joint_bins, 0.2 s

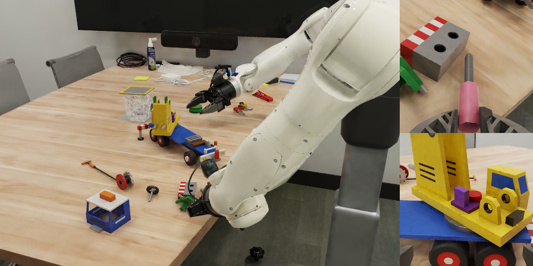R joints -36 -38 -1 -66 68 -27 34, 517 -149 88, 50 83 -25, 86 -51 1, 69. L joints 15 -4 42 -93 -73 -20 -34, 306 295 31, 43 -71 -56, -72 -64 26, 14. Camera 47 1043 529, 33 -86 -38, -93 -36 -1

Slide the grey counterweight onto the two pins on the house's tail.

128 128 128 128 128 128 128 199 114 146 116 121 132 151 110 0
